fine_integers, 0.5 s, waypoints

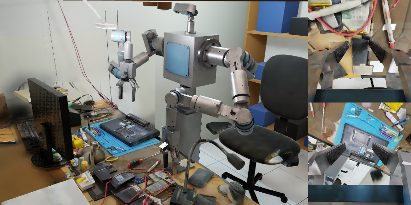R 359 -113 233, 9 4 -100, 46 -89 1, 75. L 384 333 15, 0 1 -100, -3 -100 -1, 62. Camera 1094 1239 773, -53 -78 -34, -83 56 0
35861,-11264,23319,-30306,-7443,-1505,7466,38373,33274,1481,-31359,432,-18,6199

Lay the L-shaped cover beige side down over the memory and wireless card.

35852,-11244,23323,-30306,-7435,-1506,7622,38418,33211,877,-31351,564,-30,6290
